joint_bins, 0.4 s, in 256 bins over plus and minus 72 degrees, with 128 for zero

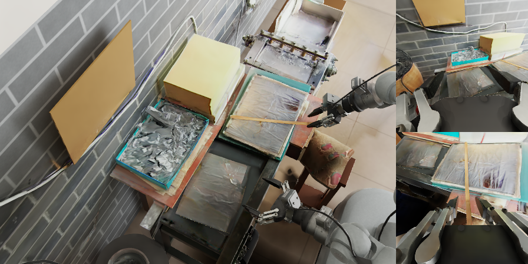R joints -84 37 9 132 59 -39 34, 352 -165 103, 59 20 -79, 32 -95 0, 43. L joints 102 -64 -27 -127 -19 8 -8, 414 213 197, 95 -14 -29, -15 -99 -2, 100. Camera 338 692 1301, 24 -45 -86, -88 -48 0

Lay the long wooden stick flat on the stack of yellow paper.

138 124 116 122 131 134 129 108 128 128 128 128 128 128 128 255
